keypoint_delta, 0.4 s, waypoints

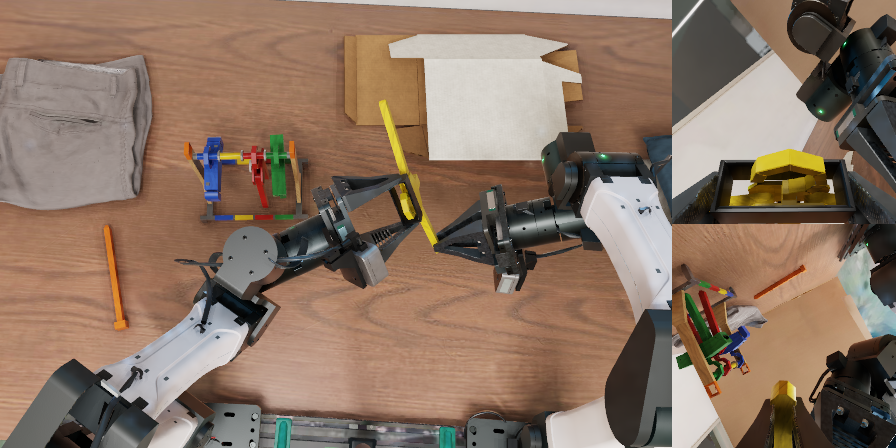R 138 729 200, -91 39 -9, -11 -44 -89, 10. L 73 640 223, 91 -13 40, 38 66 -65, 58. Camera 921, 0 96 30, 100 0 0

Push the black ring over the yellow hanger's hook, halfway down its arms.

R500500500499495491501504509 L501498499498493501508507489
